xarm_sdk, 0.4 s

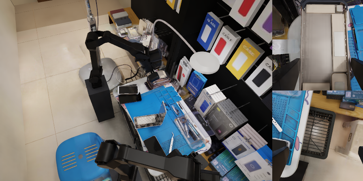R 242 -412 181, 38 11 -92, 26 -96 0, 86. L 362 190 87, 43 -3 -90, -7 -100 0, 59. Camera -18 -472 975, 21 54 -82, 94 -35 1
right.set_servo_cartesian([241.7, -412.0, 180.8, -179.9, -23.5, 15.2])
right.set_gripper_position(850)
left.set_servo_cartesian([362.0, 190.5, 87.4, -179.8, -25.5, -3.9])
left.set_gripper_position(586)

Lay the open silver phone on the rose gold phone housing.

right.set_servo_cartesian([241.7, -412.1, 180.9, -179.9, -23.4, 15.2])
left.set_servo_cartesian([362.6, 190.3, 77.1, -179.8, -25.8, -3.6])
left.set_gripper_position(475)
